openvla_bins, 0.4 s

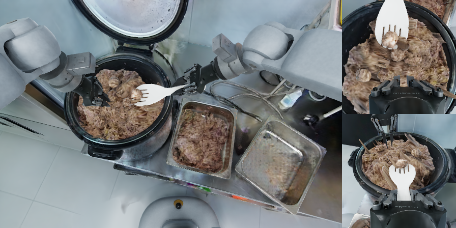R 9 -81 620, -70 24 67, 7 -91 40, 31. L -213 -36 636, 21 30 93, 9 94 -32, 16. Camera 876, 0 -40 -91

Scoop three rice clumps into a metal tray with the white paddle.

130 130 132 128 128 122 0 133 126 131 127 127 124 40
